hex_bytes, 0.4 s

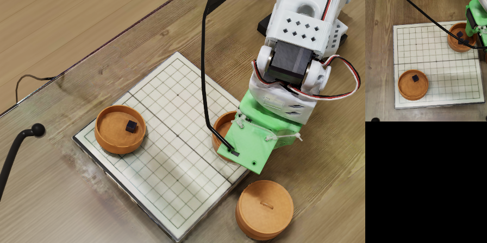R 85 511 238, -1 100 -1, 86 0 -52, 15. Camera 567, 0 89 45, 100 0 0

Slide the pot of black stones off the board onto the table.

8037F883780380E804FFF
